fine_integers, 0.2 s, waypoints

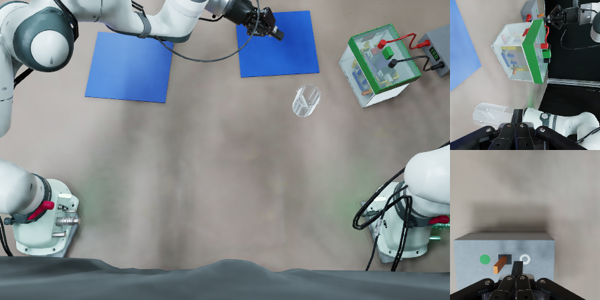R 522 -790 97, -2 0 -100, -92 -39 2, 0. L 468 -158 201, -33 -87 -36, -12 -34 93, 0. Camera -172 1 1146, 29 0 -96, 1 -100 1
52219,-79022,9743,26053,-17293,-285,0,46846,-15810,20082,19150,-3468,-2494,0

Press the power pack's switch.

53234,-78716,9004,26207,-17397,-13,47,46842,-15808,20076,19148,-3469,-2499,10
